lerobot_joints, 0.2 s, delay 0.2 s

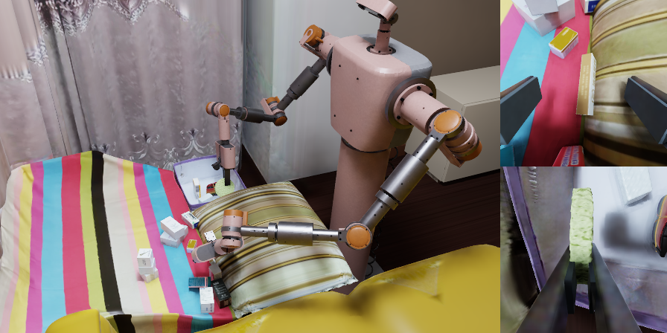R joints 124 -75 -103 -83 38 105 17, 452 -252 27, 7 30 -95, 2 -95 -30, 7. L joints -137 -81 139 -53 -78 63 65, 629 138 63, 5 -69 -73, -99 -10 3, 76. Camera 863 1184 1122, -28 -78 -56, -94 33 0
{"right_j1.pos": 123.9, "right_j2.pos": -75.4, "right_j3.pos": -103.1, "right_j4.pos": -83.2, "right_j5.pos": 38.2, "right_j6.pos": 104.7, "right_j7.pos": 17.4, "right_grip.pos": 9, "left_j1.pos": -136.5, "left_j2.pos": -80.8, "left_j3.pos": 138.7, "left_j4.pos": -53.2, "left_j5.pos": -77.9, "left_j6.pos": 63.5, "left_j7.pos": 65.2, "left_grip.pos": 98}

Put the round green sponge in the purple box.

{"right_j1.pos": 121.0, "right_j2.pos": -75.5, "right_j3.pos": -104.8, "right_j4.pos": -77.4, "right_j5.pos": 37.0, "right_j6.pos": 97.1, "right_j7.pos": 14.2, "right_grip.pos": 2, "left_j1.pos": -136.5, "left_j2.pos": -80.9, "left_j3.pos": 138.7, "left_j4.pos": -53.2, "left_j5.pos": -77.9, "left_j6.pos": 63.5, "left_j7.pos": 65.3, "left_grip.pos": 100}
